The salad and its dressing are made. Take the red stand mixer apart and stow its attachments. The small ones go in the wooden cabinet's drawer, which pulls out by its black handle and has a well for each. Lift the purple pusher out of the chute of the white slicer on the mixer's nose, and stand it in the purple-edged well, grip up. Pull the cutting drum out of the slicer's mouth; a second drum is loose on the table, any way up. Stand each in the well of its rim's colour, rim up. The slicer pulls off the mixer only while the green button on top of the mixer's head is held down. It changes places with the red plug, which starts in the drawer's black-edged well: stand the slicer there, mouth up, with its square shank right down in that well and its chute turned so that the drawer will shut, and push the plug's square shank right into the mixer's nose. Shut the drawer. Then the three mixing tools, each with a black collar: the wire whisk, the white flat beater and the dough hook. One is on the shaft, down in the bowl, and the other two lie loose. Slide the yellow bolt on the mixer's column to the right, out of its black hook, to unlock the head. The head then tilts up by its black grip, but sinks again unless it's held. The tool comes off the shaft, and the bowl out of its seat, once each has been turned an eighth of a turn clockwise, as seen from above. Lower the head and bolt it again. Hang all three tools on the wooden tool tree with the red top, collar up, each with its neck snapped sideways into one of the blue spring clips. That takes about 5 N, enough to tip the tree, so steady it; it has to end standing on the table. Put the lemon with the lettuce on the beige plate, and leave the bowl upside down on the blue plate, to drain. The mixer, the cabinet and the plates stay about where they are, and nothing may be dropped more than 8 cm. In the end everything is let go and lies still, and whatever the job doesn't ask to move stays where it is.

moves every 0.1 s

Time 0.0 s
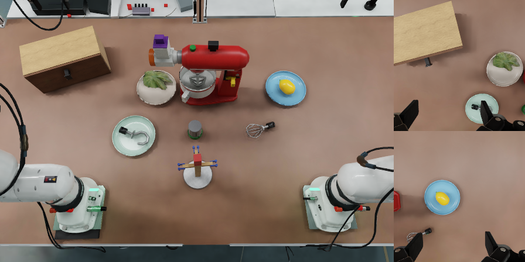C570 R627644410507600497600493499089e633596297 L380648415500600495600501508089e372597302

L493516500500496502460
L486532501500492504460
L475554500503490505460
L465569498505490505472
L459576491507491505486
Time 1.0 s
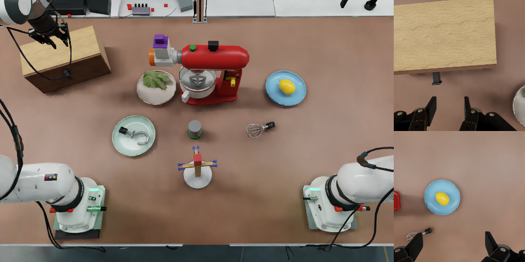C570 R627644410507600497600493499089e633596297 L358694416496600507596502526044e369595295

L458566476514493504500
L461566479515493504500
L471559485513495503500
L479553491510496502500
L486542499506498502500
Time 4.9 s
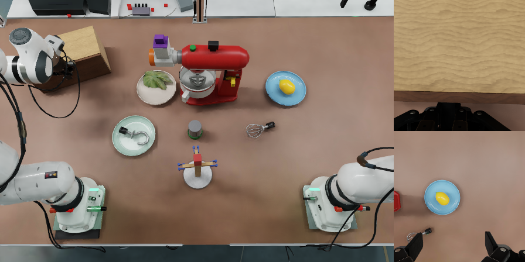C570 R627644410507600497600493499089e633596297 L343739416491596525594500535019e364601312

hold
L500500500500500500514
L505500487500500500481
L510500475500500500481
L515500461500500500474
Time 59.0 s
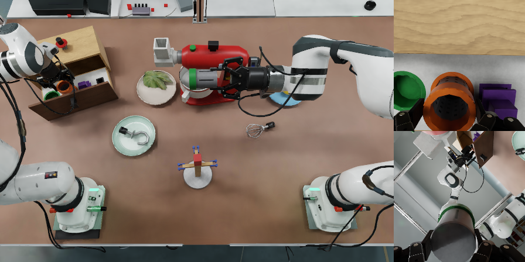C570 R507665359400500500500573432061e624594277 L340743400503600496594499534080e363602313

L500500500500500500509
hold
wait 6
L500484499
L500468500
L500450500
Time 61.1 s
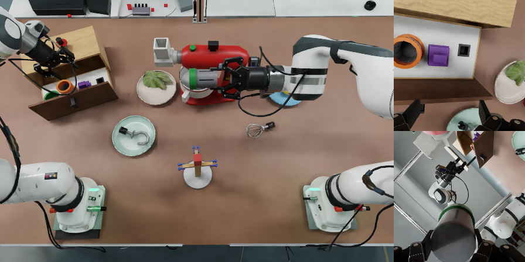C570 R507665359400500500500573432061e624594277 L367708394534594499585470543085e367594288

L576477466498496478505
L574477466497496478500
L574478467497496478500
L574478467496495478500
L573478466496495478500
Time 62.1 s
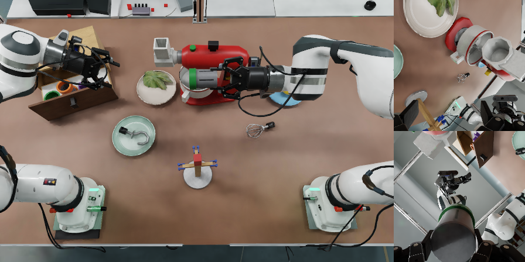C570 R507665359400500500500573432061e624594277 L426687376585553496546431556089e369593273

L568474465493495477500
L566472465493495477500
L565472465492495477500
L564471466492495477500
L564471466492495477500
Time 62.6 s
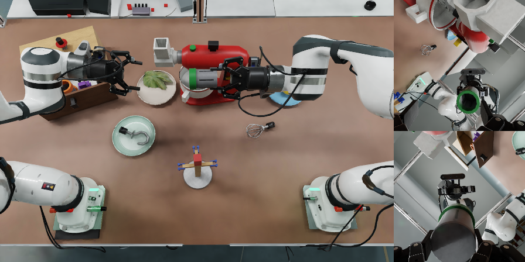C570 R507665359400500500500573432061e624594277 L454673367598521497518425564089e369593270

L560474470492496479500
L557478473493497482500
L551487479494498488500
L548496486495498492500
L539505492496499497500
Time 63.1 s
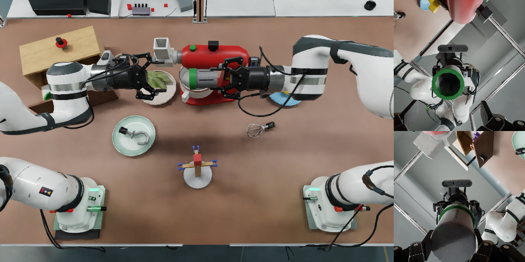C570 R507665359400500500500573432061e624594277 L476662359600498500498427569089e370593269

L533513497497499501500
L521515502497499503500
L513515504497499503500
L506514504497499503500
L504514504498499503500
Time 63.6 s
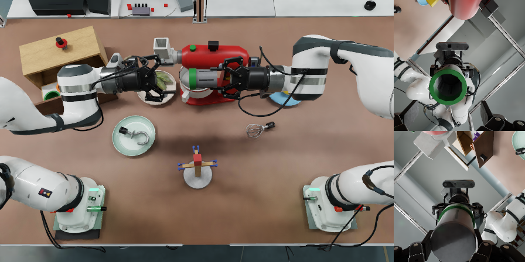C570 R507665359400500500500573432061e624594277 L482662359600496500497428569089e371593272

L503513503498500503500
L503513502498500503500
L503511502498500503500
L502508501
L501504501
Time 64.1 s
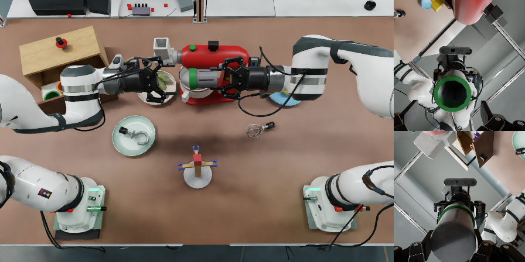C570 R507665359400500500500573432061e624594277 L483666359600499501499429570089e372593273

hold
L498499500
L498499500
L498499499
L499499498
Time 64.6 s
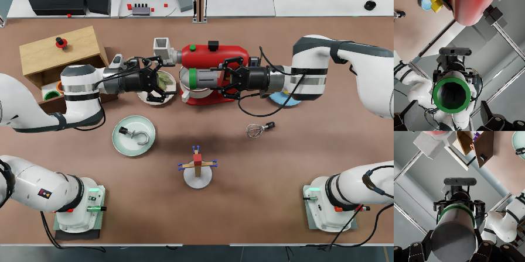C570 R507665359400500500500573432061e624594277 L483666360600499501498429570089e372593274

L499499498
L499499497
L499499498
L499499498
L499499498
L499499498
L499499498
L499499498
L499499498
L499499499
L499499499
L499498499
L510497499
L519497499
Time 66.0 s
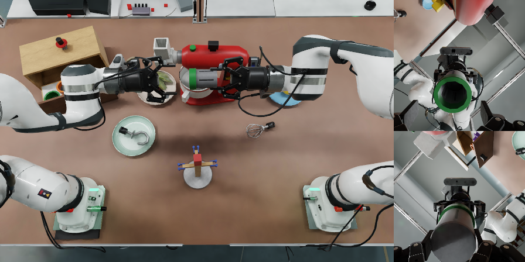C570 R507665359400500500500573432061e624594277 L483666359600499500499429571089e372593274

L521497499
L524500501
L524501504
L524503506499497499500
L521505507498497499500
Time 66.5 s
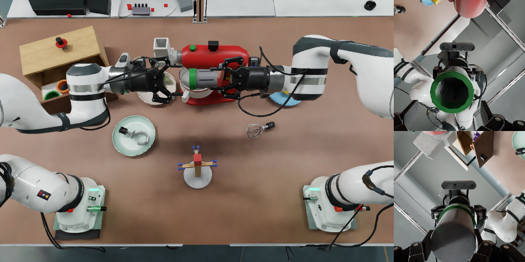C570 R507665359400500500500573432061e624594277 L489663357600500498501428569089e372593274

L519506508498497499500
L518507510498497499500
L518507510498497499500
L517507510498497499500
L518507509498497499500
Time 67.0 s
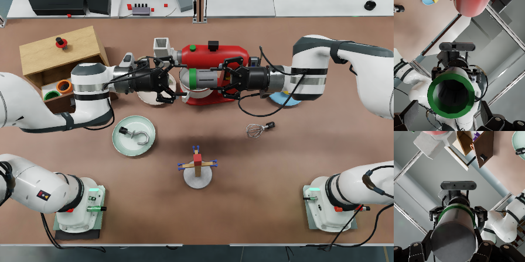C570 R507665359400500500500573432061e624594277 L492663357600501498502428570089e373593275

L518507509498497498500
L516507509498497498500
L513507509499497499500
L511507509499497499500
L510507508499497499500
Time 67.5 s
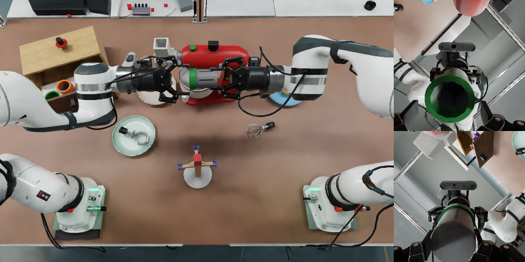C570 R507665359400500500500573432061e624594277 L494663357600501498502429570089e374593276

L510507508499497499500
L510507507499497499500
L509507506
L506505505500498499460
L502503504501499499460
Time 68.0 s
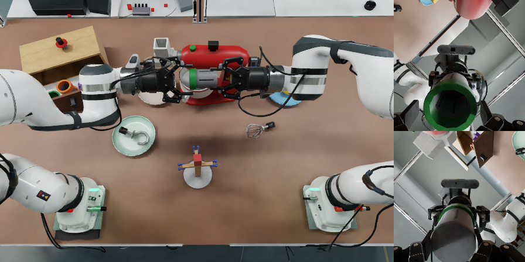C570 R507665359400500500500573432061e624594277 L497665358600500501500430571088e376593278

L500501503501499499460
L499499500501500500460
L498498500501500500460
L498498499501500500460
L498498499501500500460
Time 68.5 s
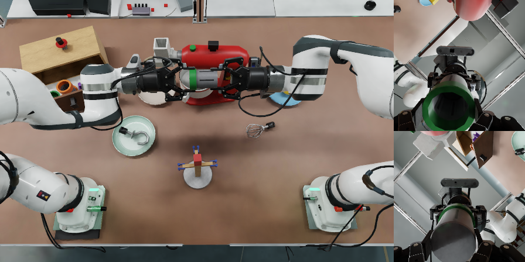C570 R507666359400500500500573431061e624594277 L497665359600500501499430571071e376593279

L498498499
L498498499
L498499499
L498499499
L498499499
L498499499
L498499499
L498499499
L498499499
L498499499
L498499499
L498500499
L498500499
L498500499
L498500499
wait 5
R500501501499500500528
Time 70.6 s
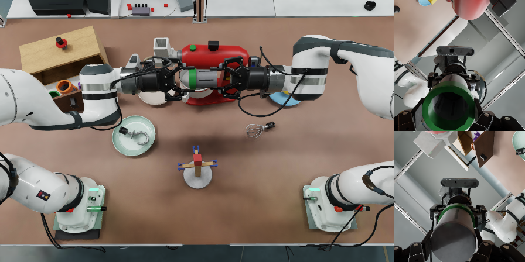C570 R507665359400500500500573432061e624594276 L497665359600499501499429571071e376593279

R500501501499500500528
R500501501499500500528
R501502502500500500520
R501503502501501500507 L502499499
R501503502 L503497498
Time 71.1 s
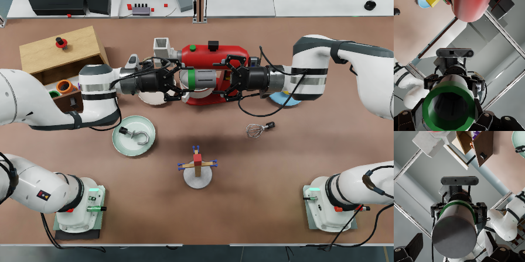C570 R507665358400499500500572431088e624594277 L496666359600500502499429570071e376593279

R501503502 L503497498
R501503502 L503497498
R501503502 L503498498
R501503502 L503498498
R501503502 L502498498
R501503502 L502498499
R500503502 L502499500
R500503501
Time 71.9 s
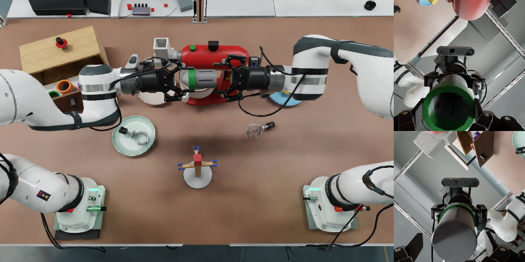C570 R507665359400499500500573432088e624594277 L496665359600499501499429571071e376593278

hold
hold
R515500500 L486500501
R530500500 L472501501
R545498500501499500500 L453502501502501505490
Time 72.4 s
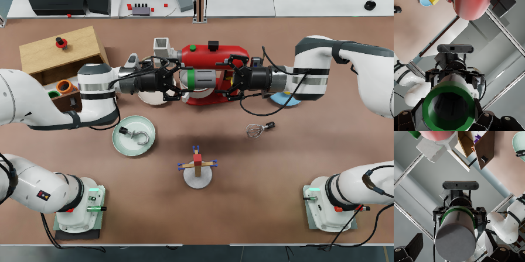C570 R510667361400499502498572431088e624594277 L494665359600501500500429571071e375593277

R554496496502497499500 L437504501503501510490
R550493493507495498500 L422507502506500518490
R542491490511493497500 L414509502508500524490
R525488493519489495500 L411515507508498528490
R512487497526486494500 L412519511508497530490
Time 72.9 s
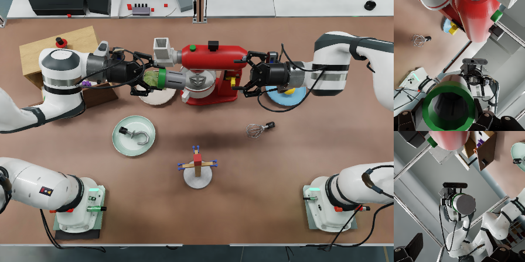C570 R525666363400500497501580440088e627594276 L467669363596528498523427564071e369594264

R500483508530483493500 L415525516507495529490
R492479518532482492500 L418529519507495528490
R485479529532481492460 L419531521505494526490
R480483537532481491460 L420531522503494524490
R477487543532482490460 L420528522502494522490
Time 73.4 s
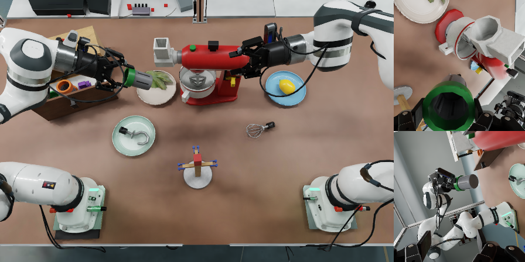C570 R522658369403514481518596479061e626594282 L436679371579561506545435561071e369596255

R474490546532482489460 L420526523501494521490
R473491546532482489460 L419522523501494519490
R472491545532482489460 L419520524500495518490
R473493544532482488468 L419519523499495517490
R473495542531481488485 L419519524498495517490
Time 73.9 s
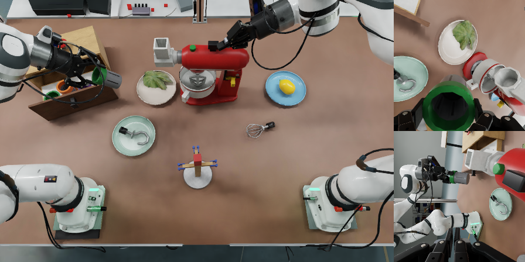C570 R515656382410535473530593519007e625597297 L408686377562578512555446564071e372596255

R474498540531481487493 L419521524497495516490
R475500539531482487500 L418522525496496515490
R477502538531482487500 L417523524496496514490
R479503535531482487500 L416523524495496514490
R482505532531482487500 L416523522495496514490
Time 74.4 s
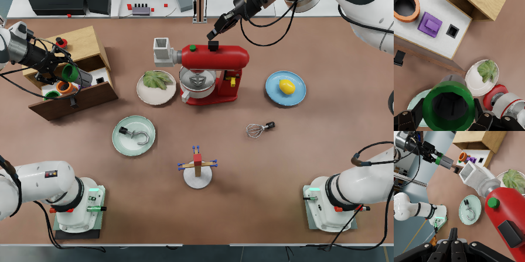C570 R507657394426562473534569564000e620603311 L374692384541590515560461570071e372594263

R484507531531482487500 L416522521494496513490
R486509528531482487500 L416523520493496513490
R488509526531481487500 L415523519493496513490
R490510523531481487500 L415525518492495514490
R492511521531481486500 L416527517492495515490
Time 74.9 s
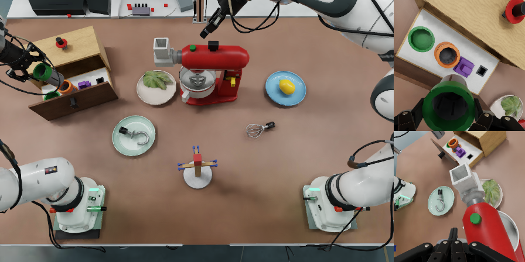C570 R502663400443580484523535591000e614608316 L342698389522597512561477576071e370593275

R493511519530482486500 L425530515491495515490
R494511516529482487500 L433532514491496514490
R492515515523486489500 L450536511491496513490
R491519514518490492500 L463539509491497512490
R492522513512495494500 L478545506493498508490
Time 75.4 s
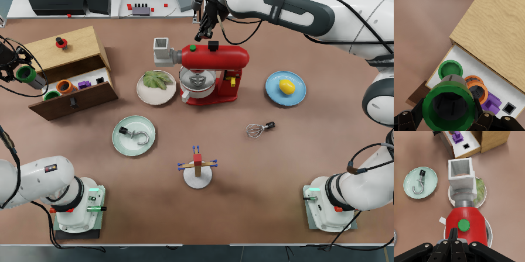C570 R497670402455589497506506600000e609609316 L321707392502600504557495582071e365594287

R493524513508498496500 L488549504495500504490
R498516511505499497500 L495549503496501502490
R502507510505500497500 L497549500497501501490
R505500509505501497500 L499545498
R506495509505501497500 L501541497
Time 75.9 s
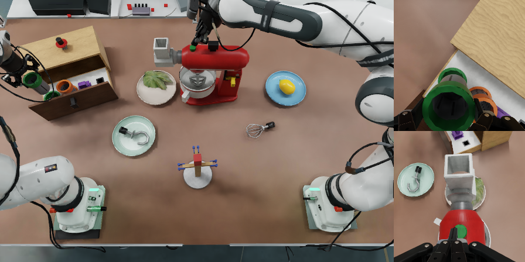C570 R495676403456590498504504600000e607611318 L319721394500600502556499583071e362596296

R506495508504501497500 L501537496
R506495507504501497500 L501534496
R504494506503501498500 L501530495
R503494504 L501527495
R502494502 L502524495
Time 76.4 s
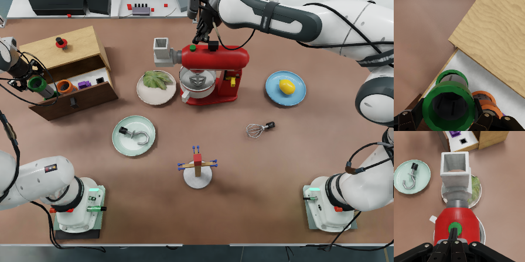C570 R496676405458591501503500600000e607611318 L319728393499600502556499583071e360597300

R502496500 L502523495
R501498499 L502523495
R501499498 L502523495
R501500498 L502520495
R501501498 L502517495
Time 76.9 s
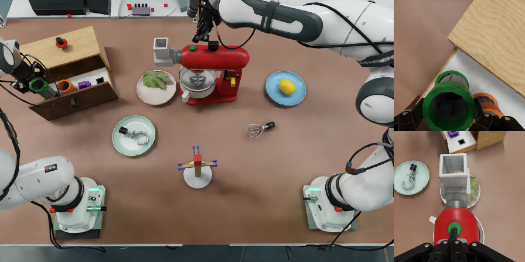C570 R496675406458591502504500600000e607611318 L319731393499600501556499583071e360598302

R502501498 L502515495
R502501499 L502513495
R502501499 L501512496
L500509497
L499504498
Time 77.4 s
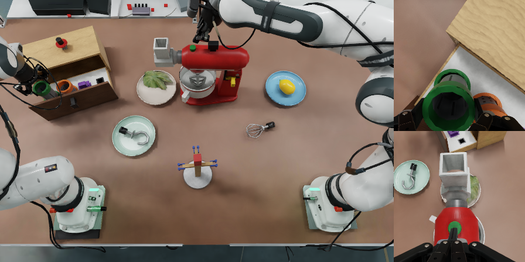C570 R496675405458591502504500600000e607611318 L320735392500600500557500582071e359598303

L498501499
L498498499
L498498500
L499498500
L500498500
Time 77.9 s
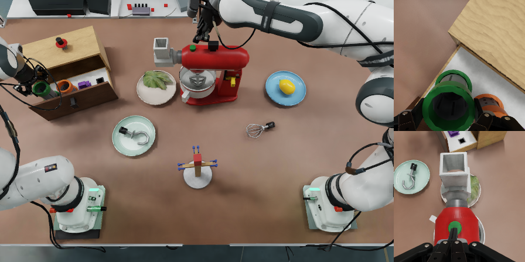C570 R496675405458591502504500600000e607611318 L319735392499600500557500582071e359599304

L500498500
L500498500
L500498500
L500498500
L500498500
L500498500
L500498500
L500498500
L500498500
L500498500
hold
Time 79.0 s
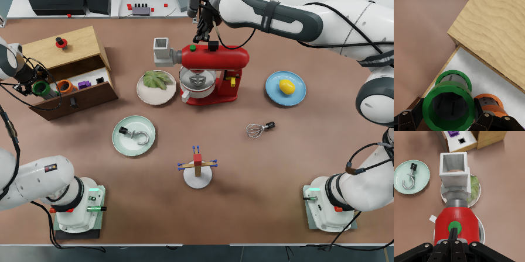C570 R496675405458591502504500600000e607611318 L319735392499600500557500582071e359599304

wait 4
L501503499
L501505499
L501508498
L502511498
L502513498
L502516499
L502518500
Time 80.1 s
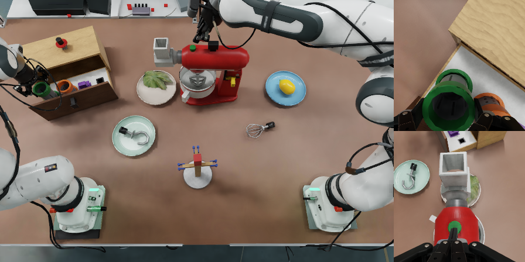C570 R496675405458591502504500600000e607611318 L320736391500600500557500582071e359599304

L501518501
L501519501
L501520500
L502520500
L502521499
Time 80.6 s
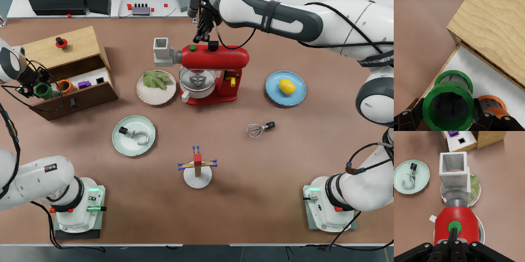C570 R496675405458591502504500600000e607611318 L320739392499600500557500582071e358599305

L502521499
L501520499
L501520499
L501520499
L501520498
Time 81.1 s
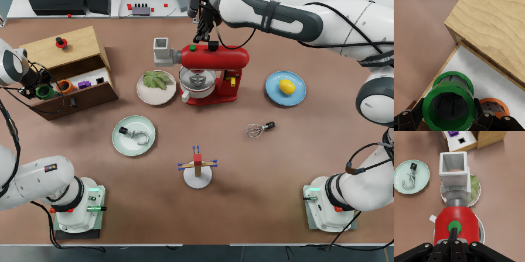C570 R496675405458591502504500600000e607611318 L320742391499600500558500582071e357600307

L501520498
L501521498
L501520498
L501518498
L501518498
L501518498
L501518498
L500500500
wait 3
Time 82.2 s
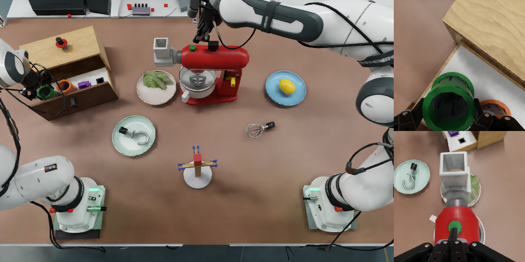C570 R496675405458591502504500600000e607611318 L320743392499600500558500582071e357601308

L500500500500500500514
L500500500500500500514
L500500500500500500514
L500500500500500500509
hold
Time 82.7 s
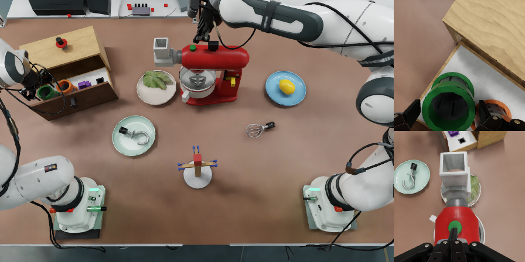C570 R496675405458591502504500600000e607611318 L320743392499600500558500582084e357601308

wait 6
L501484500
L501469500
L501450500
L501436500
L505433499500499500500
L508436499501499499500
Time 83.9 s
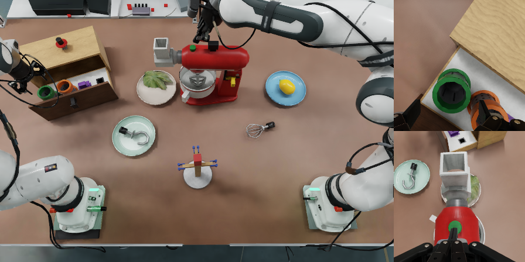C570 R496675405458591502504500600000e607611318 L319727392500600500557500582084e360597300

L523450500500496495500
L537463501499494490500
L558473505497491483500
L572479508495490478500
L580482511493490474500
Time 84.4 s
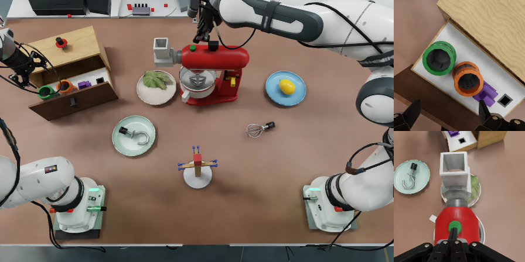C570 R496675405458591502504500600000e607611318 L336715392518598498551492586084e364595293

L583483512492490472500
L582485514491491471500
L581488516490491470500
L580491518489491469505
L580493520488491469505
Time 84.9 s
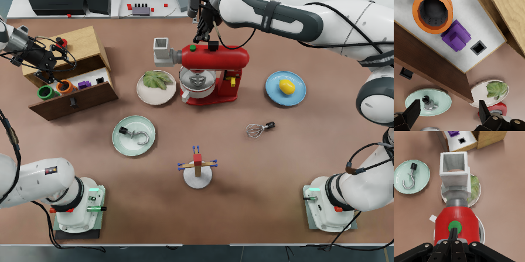C570 R496675405458591502504500600000e607611318 L367708394555584493537483591087e364596297

L580493521487492469500
L581493521487492469500
L581492521486492468500
L581491521486492468500
L580490521486493468500
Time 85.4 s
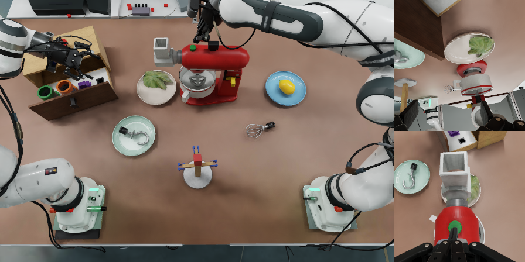C570 R496675405458591502504500600000e607611318 L398705399584553490521484596089e362600309

L580489522485493467500
L579489522485493467500
L579489522485494467500
L575490520486494470500
L571490519487495472500
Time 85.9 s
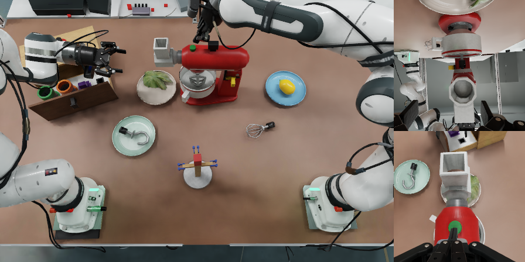C570 R496675405458591502504500600000e607611318 L428700405599513494507493599089e362607322

L563492515490497479500
L556493511493498485500
L545495508496499491500
L537495505498500495500
L523498505
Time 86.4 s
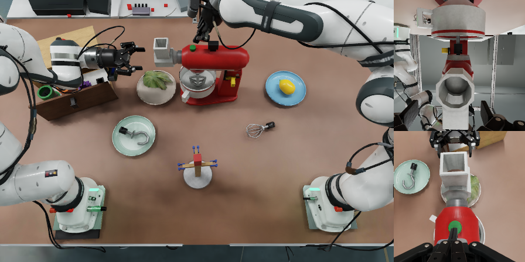C570 R496675405458591502504500600000e607611318 L446698406600497495505498600089e365612329

L513500506
L507502506
L504502506
L504503506
L505502505
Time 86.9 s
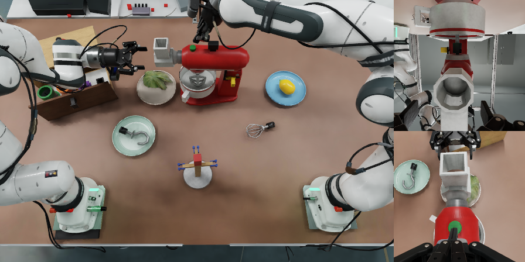C570 R496675405458591502504500600000e607611318 L448697406600497495505498600089e366612329

L504502504
L503501503
hold
hold
L498499500
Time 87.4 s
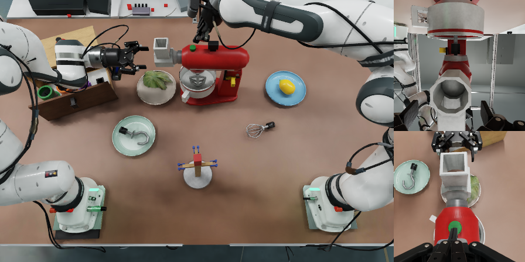C570 R496675405458591502504500600000e607611318 L449698408600496496504499600089e366613330

L498499499
L498499499
L499499499
L499499499
L499499498
L500499498
L500499498
L500499498
L500499498
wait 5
L511498497
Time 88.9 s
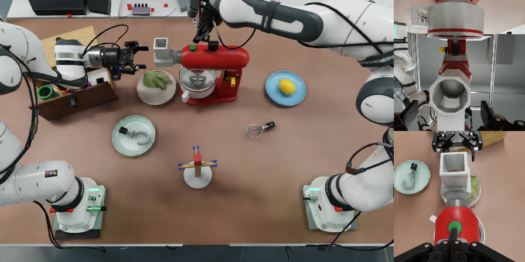C570 R496675405458591502504500600000e607611318 L449698408600496496504499600089e366613330

L522497495499499501500
L529497496
L533499497
L529500496
L523501497
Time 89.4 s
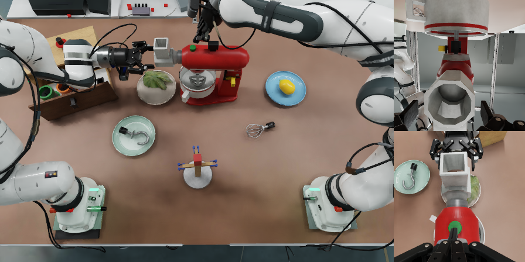C570 R496675405458591502504500600000e607611318 L459697407600495495505500600089e368613330

R493506499 L517501498
R488511499 L512501499
R487511499 L508501500
R486514500 L506501500
R486516502 L504501500
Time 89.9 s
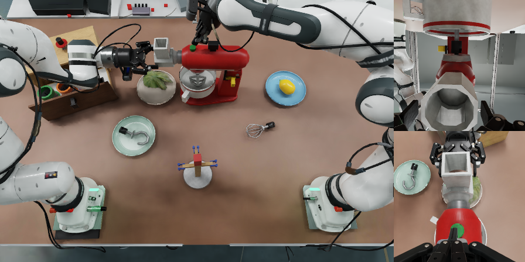C570 R495677404458591501504500600000e607611318 L462697406600496495505500600089e369613330

R488514503 L504501500
R489515503 L504501500
R491514503 L503501499
R492514503 L502500498
R493514503
